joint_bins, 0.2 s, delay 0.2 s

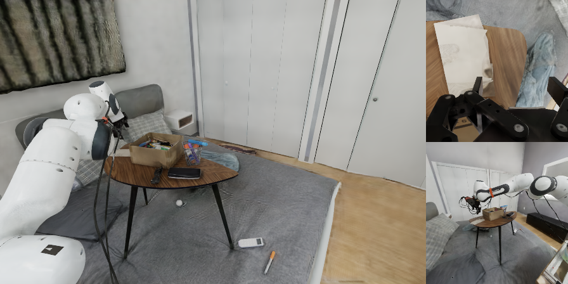R joints 23 54 21 -54 -29 127 118, 744 478 112, 43 14 -89, 85 28 45, 89. Camera -89 -464 563, 83 38 -41, 41 -91 -1

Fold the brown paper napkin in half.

128 128 129 128 127 127 128 255
